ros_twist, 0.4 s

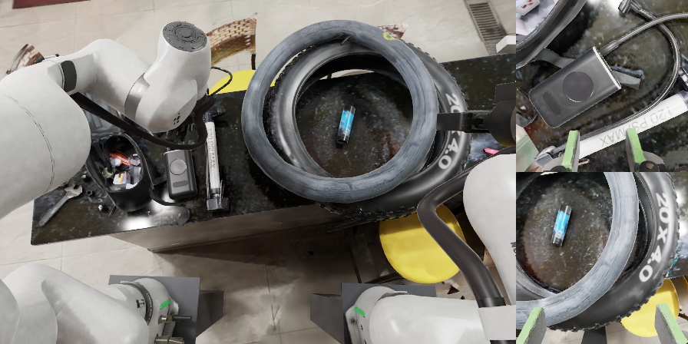R 350 -353 396, 46 -1 -89, 3 -100 2, 91. L 414 208 176, -5 23 -97, 95 -29 -11, 44. Camera 65 -4 923, 32 3 -95, 3 -100 -2

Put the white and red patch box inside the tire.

right_twist: {linear: {x: 0.000, y: 0.000, z: 0.000}, angular: {x: 0.00, y: 0.00, z: 0.00}}
right_gripper: {position: 0.091}
left_twist: {linear: {x: -0.037, y: 0.139, z: -0.016}, angular: {x: 0.03, y: 0.02, z: 0.41}}
left_gripper: {position: 0.044}
